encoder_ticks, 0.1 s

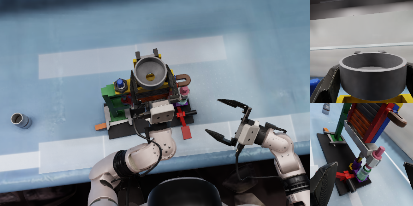R joints 6 -59 1 -9 34 -24 46, 257 -142 170, 53 83 -15, 79 -43 43, 82. L joints -48 13 -43 -31 -29 39 75, 345 22 303, 97 9 24, 10 -99 -2, 74. Camera 86 37 952, 28 -3 -96, -10 -100 0
2113,1372,2055,1951,2437,1781,2566,82,1502,2195,1557,1694,1723,2487,2898,74

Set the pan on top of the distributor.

2113,1372,2055,1951,2437,1781,2566,83,1507,2193,1541,1694,1748,2478,2893,33
